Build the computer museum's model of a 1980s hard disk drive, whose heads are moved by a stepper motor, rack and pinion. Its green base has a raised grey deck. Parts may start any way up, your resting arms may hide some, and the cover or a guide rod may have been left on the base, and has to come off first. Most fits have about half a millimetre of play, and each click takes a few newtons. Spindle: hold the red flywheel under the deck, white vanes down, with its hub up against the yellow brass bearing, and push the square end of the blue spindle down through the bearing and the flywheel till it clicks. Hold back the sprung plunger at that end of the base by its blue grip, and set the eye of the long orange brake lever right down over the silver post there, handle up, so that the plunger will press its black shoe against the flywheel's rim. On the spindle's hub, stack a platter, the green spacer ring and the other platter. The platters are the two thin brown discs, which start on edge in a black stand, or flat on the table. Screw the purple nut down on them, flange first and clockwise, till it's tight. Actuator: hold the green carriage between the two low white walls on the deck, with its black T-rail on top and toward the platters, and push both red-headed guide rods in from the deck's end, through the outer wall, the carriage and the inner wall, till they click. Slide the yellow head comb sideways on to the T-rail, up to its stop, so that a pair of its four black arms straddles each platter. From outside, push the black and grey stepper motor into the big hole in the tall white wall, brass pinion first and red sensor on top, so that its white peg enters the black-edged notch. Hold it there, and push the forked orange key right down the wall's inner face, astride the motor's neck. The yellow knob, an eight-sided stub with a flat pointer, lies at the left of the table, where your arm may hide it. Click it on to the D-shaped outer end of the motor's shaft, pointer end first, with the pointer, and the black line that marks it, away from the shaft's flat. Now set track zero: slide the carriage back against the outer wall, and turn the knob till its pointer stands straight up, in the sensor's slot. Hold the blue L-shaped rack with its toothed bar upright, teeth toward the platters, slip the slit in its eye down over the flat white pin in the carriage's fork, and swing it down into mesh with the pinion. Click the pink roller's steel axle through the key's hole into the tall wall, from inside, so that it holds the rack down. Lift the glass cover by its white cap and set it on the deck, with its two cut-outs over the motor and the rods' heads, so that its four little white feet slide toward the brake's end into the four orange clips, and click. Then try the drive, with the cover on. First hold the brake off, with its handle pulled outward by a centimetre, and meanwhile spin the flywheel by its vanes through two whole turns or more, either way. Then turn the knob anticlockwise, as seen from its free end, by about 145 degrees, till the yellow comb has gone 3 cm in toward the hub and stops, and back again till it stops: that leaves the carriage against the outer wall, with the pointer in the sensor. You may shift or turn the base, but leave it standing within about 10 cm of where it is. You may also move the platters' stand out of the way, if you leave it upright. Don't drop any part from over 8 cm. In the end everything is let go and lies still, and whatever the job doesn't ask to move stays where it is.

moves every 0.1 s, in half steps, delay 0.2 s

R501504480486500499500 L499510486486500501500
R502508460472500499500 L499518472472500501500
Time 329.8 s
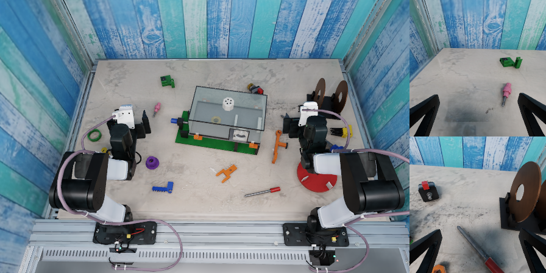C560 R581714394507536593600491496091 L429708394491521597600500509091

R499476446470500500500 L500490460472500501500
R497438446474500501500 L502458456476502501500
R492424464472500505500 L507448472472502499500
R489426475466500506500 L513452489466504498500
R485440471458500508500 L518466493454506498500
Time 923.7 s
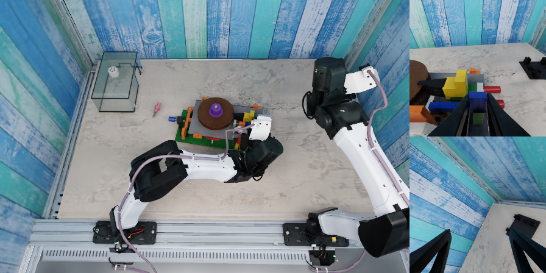C560 R593649386558526577546568443068 L540700376519525595598496482019

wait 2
L500502502500498504516
L500502502500498504516
L500502502500498504514
L496498504502496504500
L496496504504496504500
L496494504504496502500
L496492500504496502500
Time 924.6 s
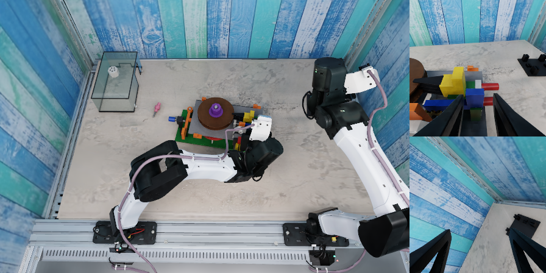C560 R593649386558526577546568443068 L541701375521527594598496480033

L496490494504496502500
L493488482504496502500
L491486472504496502500
L484470453504496500500
L481454435
L469408436
L454360452504494496500
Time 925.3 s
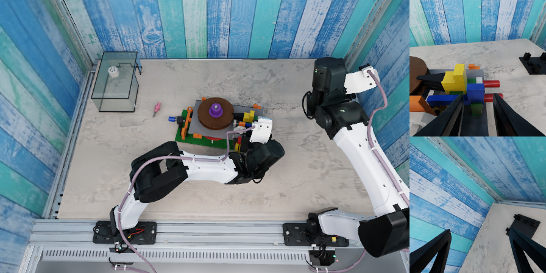C560 R593649386558526577546568443068 L540702373519528594598499481033

L437328471504492494500
L449364483504492494500
L449370483504494496500
L438416507498496508500
L427438526493498514500
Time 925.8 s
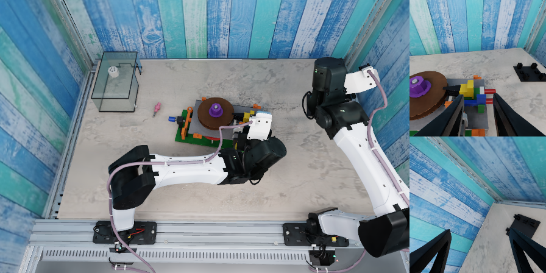C560 R593649386558526577546568443068 L535680366520526594598496481033

L422444540491500514500
L421462554489500513500
L429482552487504513500
L437496551487508515500
L454496534489510511500
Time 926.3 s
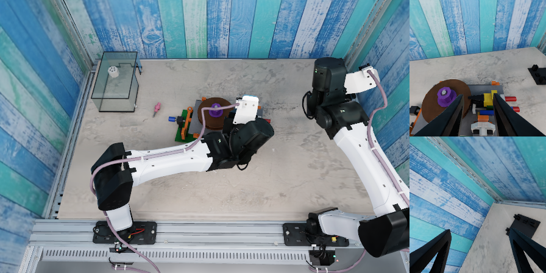C560 R593649386558526577546568443068 L523674374513533594599503485033

L448502529487512511509
L442508529485512513509
L428514534485512513505
L441508525487510511500
L443510519488512509500
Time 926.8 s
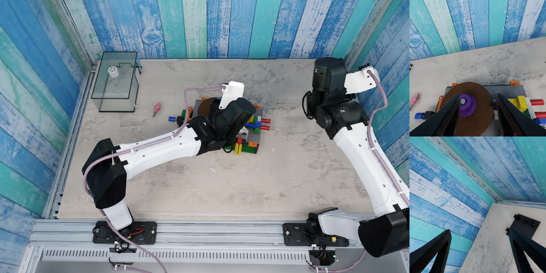C560 R593649386558526577546568443068 L512677384511542590598509484041

L443510517486514509500
L427514522486512509500
L439506517488512507500
L439506509488514505500
L440508507488516505500
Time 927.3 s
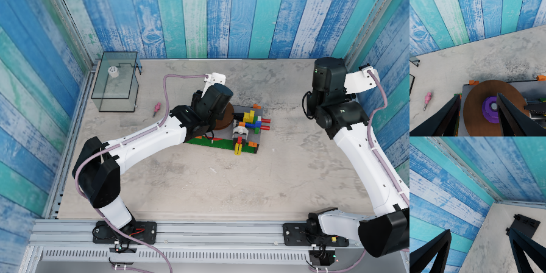C560 R593649386558526577546568443068 L498682393508551586597514482041

L425512508486514505500
L440506505488512503500
L442506499488514501500
L440510493488516499500
L426512492486516499500
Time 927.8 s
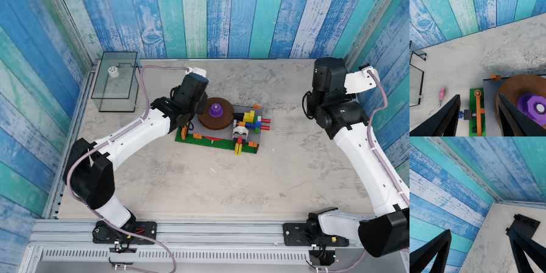C560 R593649386558526577546568443068 L484686398507560580597516480041

L440504491490514499500
L447502487490516497500
L445508483488518495500
L429512482486518495500
L443506481490516495500
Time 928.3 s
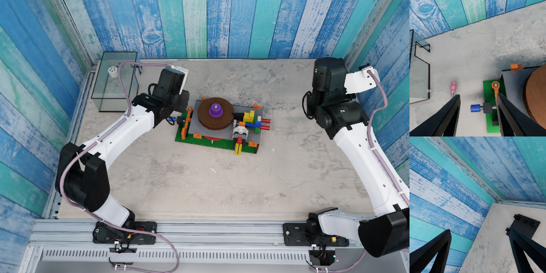C560 R593649386558526577546568443068 L470690400508567574596515476041

L462520492494518494500
L474534505494520492500
L467548520495518490500
L481534523500516492500
L490546532502516492500
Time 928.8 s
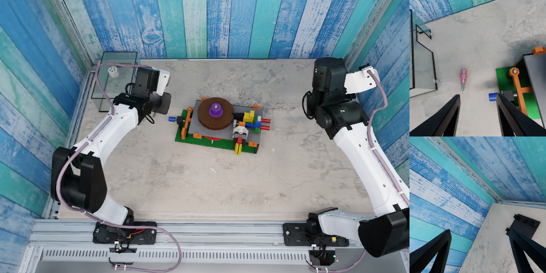C560 R593649386558526577546568443068 L456696400511574567596510473041

L494552536505516490500
L484560547505514490500
L486548539506512492500
L490546538509514490500
L492542536510514491500
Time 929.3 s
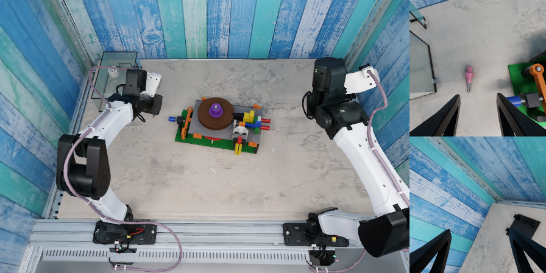C560 R593649386558526577546568443068 L449708406515577562596505471041

L488546537510514491500
L488546531508512492500
L497530524510512493500
L507520520510512493500
L513516519510512495500
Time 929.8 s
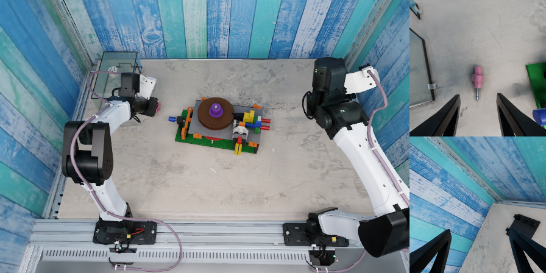C560 R593649386558526577546568443068 L444718411518578560595502470041

L513518519510510495500
L511518517510510497500
L509514514510508497500
L509514512508508496500
L509516510508508496500
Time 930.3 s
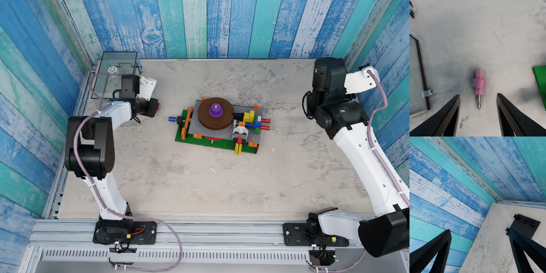C560 R593649386558526577546568443068 L444723414520577561595501468041

L507518510508508496500
L508510508508508496500
L508506506508508496500
L508502504506508496500
L508500502506508496500
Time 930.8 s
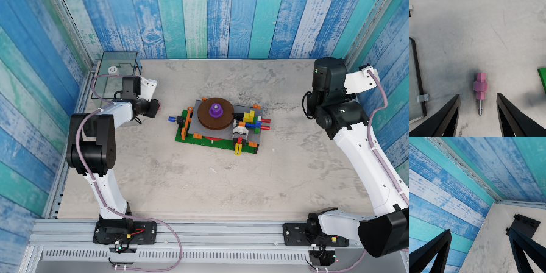C560 R593649386558526577546568443068 L444725415520576561595501468041

L508502502506508496500
L508502502506508496500
L508502500506506498500
L506502500
L504500502
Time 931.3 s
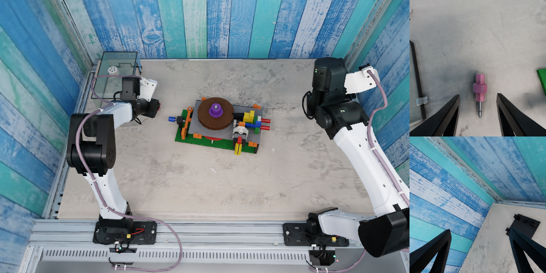C560 R593649386558526577546568443068 L444725415522575562594500466041

L502498502
hold
hold
hold
hold
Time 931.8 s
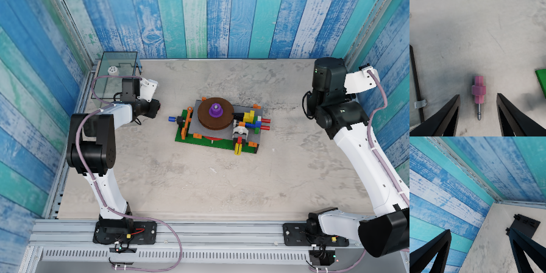C560 R593649386558526577546568443068 L445725416524574563593501464041

L504514508
L505526516502500500500
L507530522
L509524520
L509512520
L507504520
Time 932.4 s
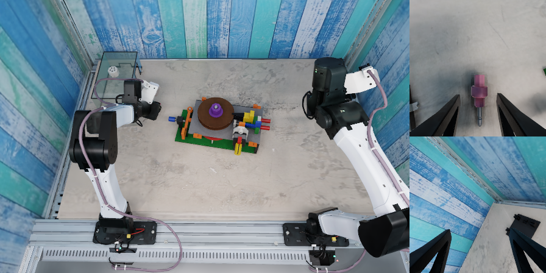C560 R593649386558526577546568443068 L445731416524575562593500464041

L507506516504498500500
L505504514
L505504512500498500500
L505506510
L505502510
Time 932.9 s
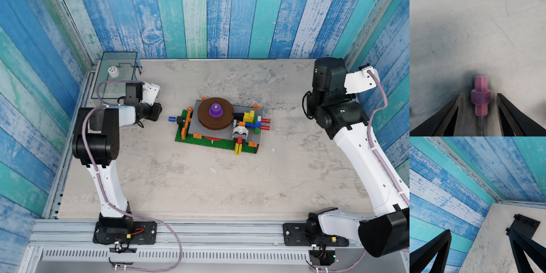C560 R593649386558526577546568443068 L445735418524575562593500464041

L505496512
L505492512
L505490512
L505492510
L505492510
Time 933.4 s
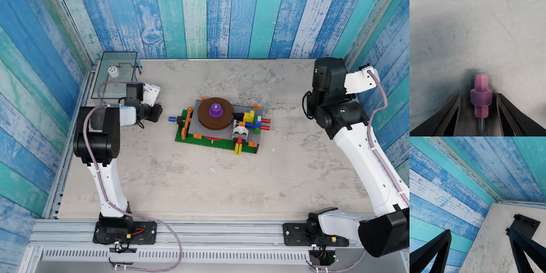C560 R593649386558526577546568443068 L445736418524575562593500464041

L505492510
L505490510
L503490510
L500492508
L498496504
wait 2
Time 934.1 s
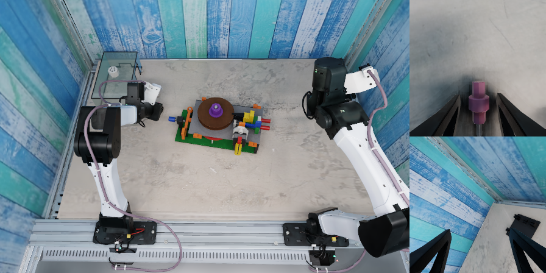C560 R593649386558526577546568443068 L446735419524574563593500464041

hold
hold
L500500500498500500477
L500500498498502500477
L500502498498502500487
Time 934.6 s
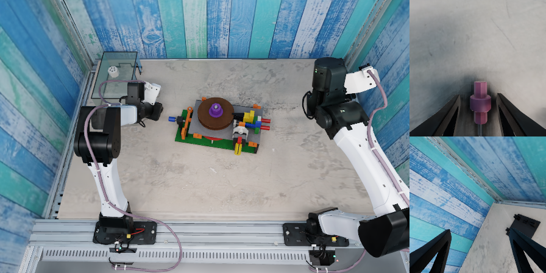C560 R593649386558526577546568443068 L446735419523574563594500465037

L500506494
L500506494
L498506494
L498506494496500500478
L500506494
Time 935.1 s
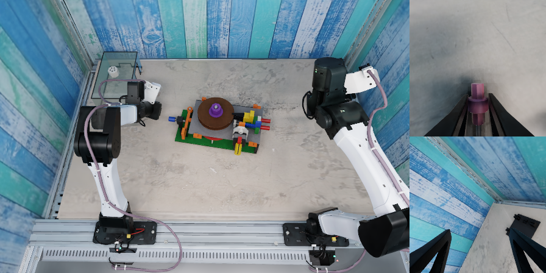C560 R593649386558526577546568443068 L446734420523574563594501465022

L500504496498500500479
L500502496498500500479
L500502496498500500479
L499496488494500500490
L497490480488500499490
L499470474482496501490
L500450470480494501490
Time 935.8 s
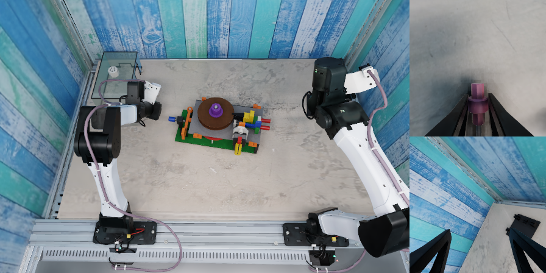C560 R593649386558526577546568443068 L446735419523575562594500465022

L527418473478488501490
L553388481478484501490
L581362490484484501490
L589360483486484501490
L580370462484482503490
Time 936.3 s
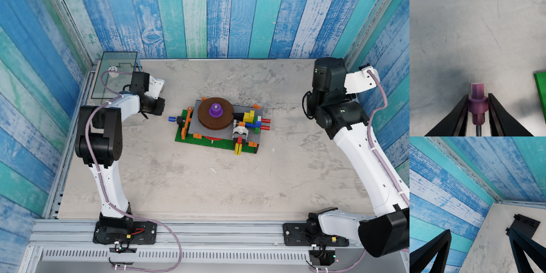C560 R593649386558526577546568443068 L452727418522583551594495467022

L571378448484480507490
L563378435486480509490
L558376427488480509490
L552378421490478509490
L548380418491478510490
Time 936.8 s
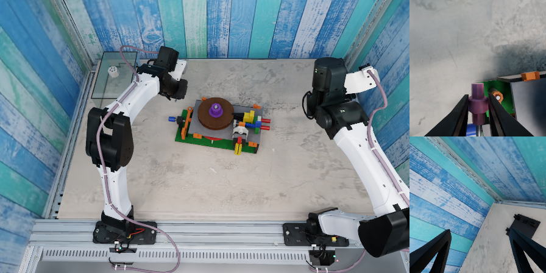C560 R593649386558526577546568443068 L474704414520587546595494471022

L549416434495478510490
L552458453495478510490
L556498469493478512490
L535520484493480512490
L537524486495482512490
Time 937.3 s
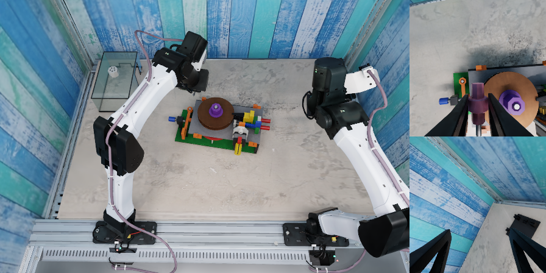C560 R593649386558526577546568443068 L491683404517587547597494476022

L541516482499484510490
L559506483504486508490
L545506484504488508490
L543514480504488508490
L541516478503488510490
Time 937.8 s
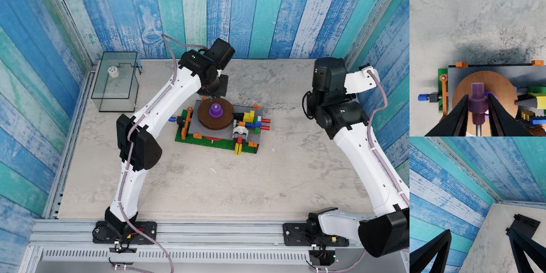C560 R593649386558526577546568443068 L504687400512589545598497480022

L553516475506488508490
L545512478506490508490
L545516476506492506490
L541514480508490504490
L541512484510492505490
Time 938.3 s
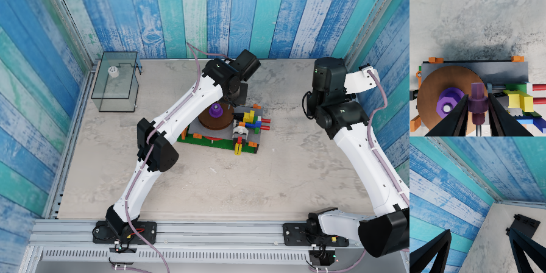C560 R593649386558526577546568443068 L518691395510588546598499481022

L539518484510494503490
L531522488508496502490
L520522497508494502490
L514510507510494499490
L509510510510494499490
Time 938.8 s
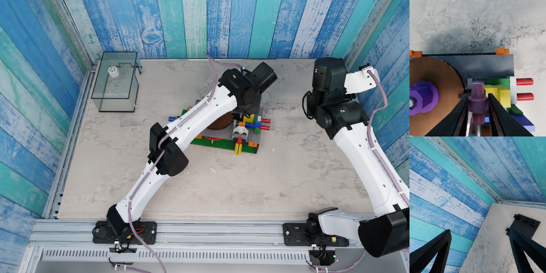C560 R593649386558526577546568443068 L527695389509588546598500480022

L506516506508494500490
L504506504510496501490
L506492506512496499490
L502486504512496499490
L498480504512496497490
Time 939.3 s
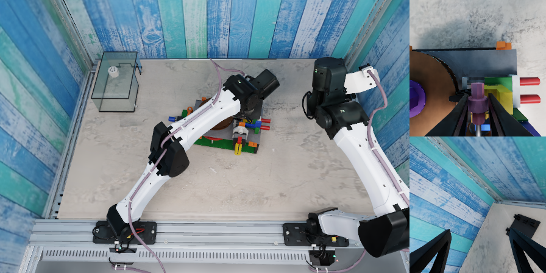C560 R593649386558526577546568443068 L528701388507589545598502481022

L494486502510496499490
L494486500508496498490
L494486502506496500490
L494486500506496500490
L494484500506496500490
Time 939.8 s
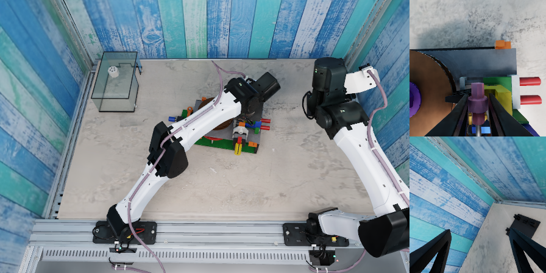C560 R593649386558526577546568443068 L529702388507588546598502481022

L494484502506496500490
L494484500506496500490
L494486502506496500490
L494486502
L494486502
L494486502
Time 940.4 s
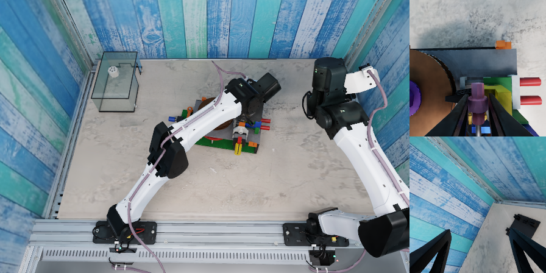C560 R593649386558526577546568443068 L529702388506588547598503482022

L496486502
L500486502
L500488502
L500490502
L502494502
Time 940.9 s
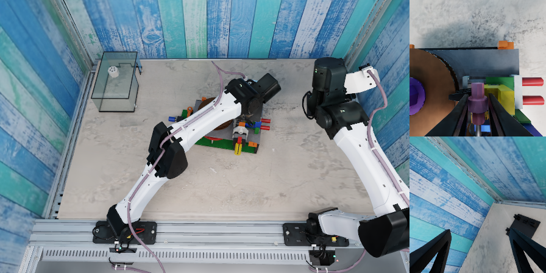C560 R593649386558526577546568443068 L528701388505588548598504482022

L502498504
L502502504
L502502502
hold
hold
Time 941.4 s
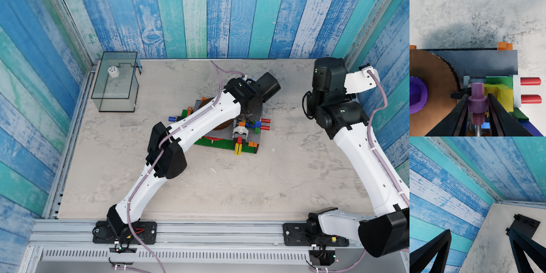C560 R593649386558526577546568443068 L528700388506587548598503482022

hold
hold
L500502500
L502504498
L502506496500502502490
L500510492
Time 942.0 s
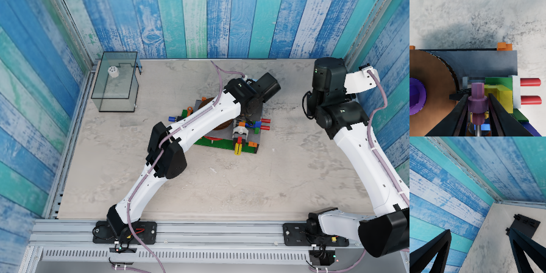C560 R593649386558526577546568443068 L528701388506587548598503482022

L500506494
L502500494
L504500496
L504500496
L504500496
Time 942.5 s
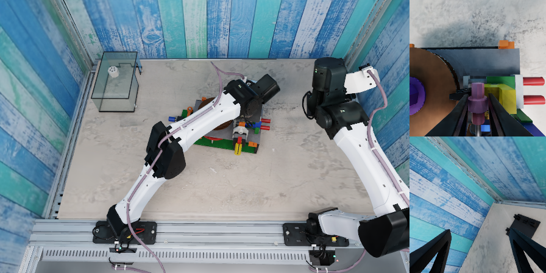C560 R593649386558526577546568443068 L528702388506587548598503482022

L504498496
L504498496
L502498496
hold
hold
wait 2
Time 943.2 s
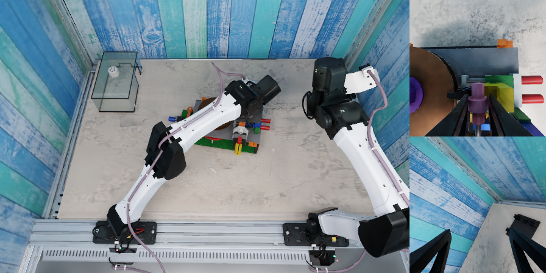C560 R593649386558526577546568443068 L528702387506587548598504482022

L500498496
L500498494
L499498488
L497500486
L497502484
L499502486
L498502492
L500502496
hold
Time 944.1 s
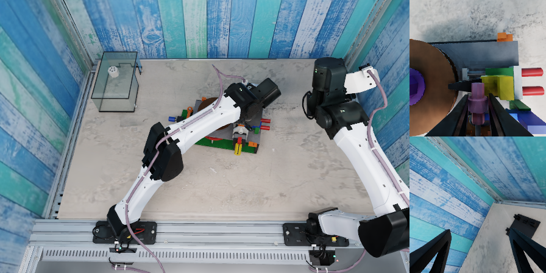C560 R593649386558526577546568443068 L528702384505587548598505481021

hold
L498502494
L497500486500494498490
L495502476498496500490
L492504470496498504490
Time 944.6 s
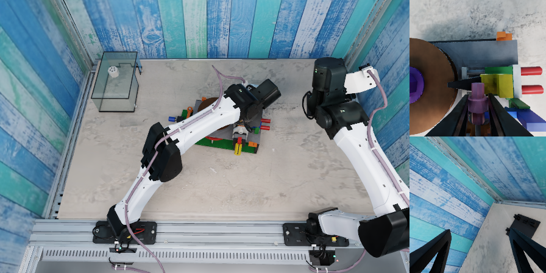C560 R593649386558526577546568443068 L528702384506587549598504481021

L493504474
L493506474494500504490
L493508474492502504490
L493510472490502505490
L494512470488504505490
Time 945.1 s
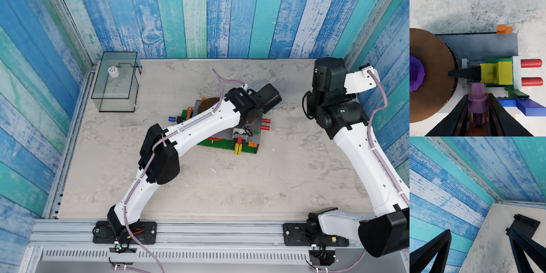C560 R593649386558526577546568443068 L527702380505587549598505482021

L494514468486504507490
L496514468486504505490
L496514470488504505490
L496514470488504505490
L496514470488504505490
L496514470488504505490
L496514470488504505490
L496514470488504505490
L495514472488504505490
L493512474488502505490
L493512474490502505490
L493512474490504505490
R498504498496492500500 L497506488494502504490
R494506494492484498500 L500500500500498500490
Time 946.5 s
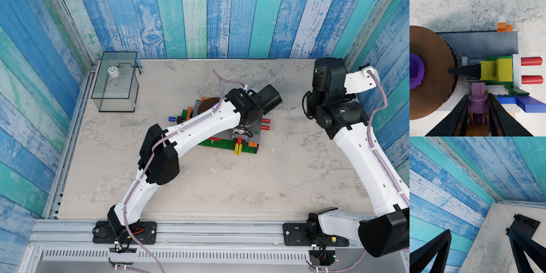C560 R593649386558526577546568443068 L527702380505587548598505482021

R485510487486470493500
R481516479483460489500
R473522473479452485500 L500502498500500502528
R465526474479446483500 L500502498498500500528
R457530476479442481500 L502496498498500500523
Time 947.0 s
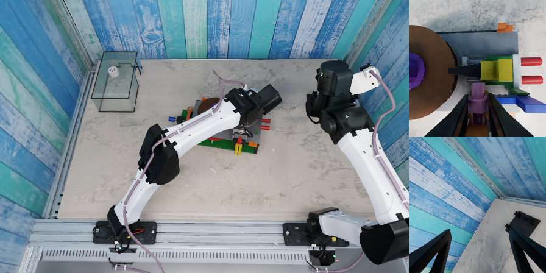C560 R591649385549528582554565446068 L527702379505587548598505482023

R453536478479442481500 L501486512
R449536475483440479500 L497472518506496496500
R445536473485440479500 L501462518506496494500
R444534469489440479460 L495446524506494494500
R442530467493440478460 L490430530506494492500
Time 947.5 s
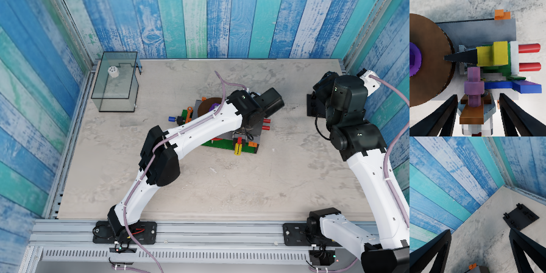C560 R586654379526533591574554459068 L527701375503589545598506480047

R446528469497444480460 L475448555507492490500
R449524473499450482472 L456484578502492492500
R451518475501454484481 L443508595500490494500
R461512482501464488500 L449504590502492494500
R463510480503466488500 L457488592511496487500
